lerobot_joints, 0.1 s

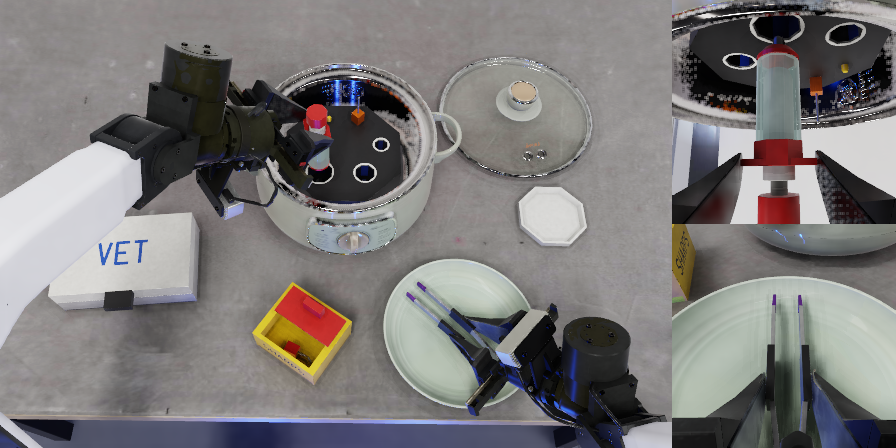R joints 16 78 4 42 -28 -15, 238 -145 21, 56 65 -51, 74 -67 -5, 27. L joints -22 97 75 -14 25 -161, 425 51 187, 49 -67 -56, 80 60 -1, 44. Camera -1 5 754, 47 2 -88, 4 -100 0
{"right_j1.pos": 16.3, "right_j2.pos": 78.0, "right_j3.pos": 3.8, "right_j4.pos": 41.6, "right_j5.pos": -27.8, "right_j6.pos": -15.1, "right_grip.pos": 30, "left_j1.pos": -22.1, "left_j2.pos": 97.5, "left_j3.pos": 74.8, "left_j4.pos": -13.8, "left_j5.pos": 25.2, "left_j6.pos": -161.0, "left_grip.pos": 50}

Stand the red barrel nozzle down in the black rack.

{"right_j1.pos": 16.2, "right_j2.pos": 77.9, "right_j3.pos": 3.5, "right_j4.pos": 41.6, "right_j5.pos": -28.7, "right_j6.pos": -15.5, "right_grip.pos": 29, "left_j1.pos": -22.1, "left_j2.pos": 97.5, "left_j3.pos": 74.8, "left_j4.pos": -13.8, "left_j5.pos": 25.2, "left_j6.pos": -161.0, "left_grip.pos": 34}
